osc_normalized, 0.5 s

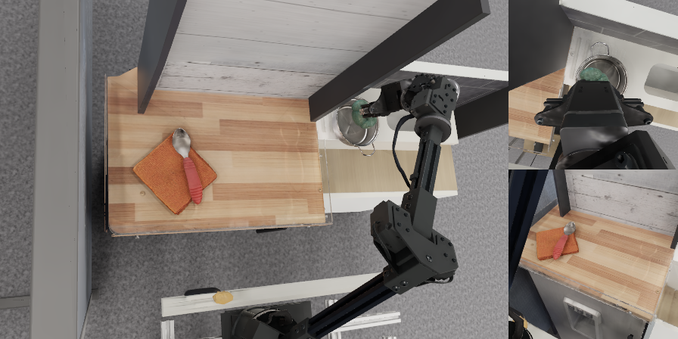R 383 -218 102, 17 5 -98, 26 -97 0, 18. Camera 146 251 716, 18 -34 -92, -5 -94 34

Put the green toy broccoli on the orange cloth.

[-0.412, 0.614, -0.007, -0.012, 0.008, 0.072, 1.00]
